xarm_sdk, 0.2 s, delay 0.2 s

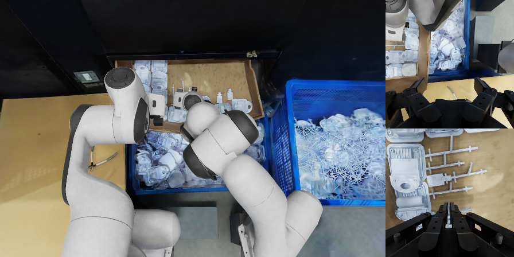R 611 58 403, 49 0 -87, 87 -13 48, 4. L 327 220 756, -1 -1 -100, -100 -1 1, 85. Camera 3 51 1622, 35 1 -94, 0 -100 -1
right.set_servo_cartesian([610.8, 57.6, 403.0, 151.2, -3.8, 83.3])
right.set_gripper_position(43)
left.set_servo_cartesian([327.2, 219.6, 755.7, 179.6, -0.6, -89.6])
left.set_gripper_position(849)

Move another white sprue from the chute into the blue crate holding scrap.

right.set_servo_cartesian([570.1, 43.4, 453.9, 156.1, -1.7, 87.4])
right.set_gripper_position(2)
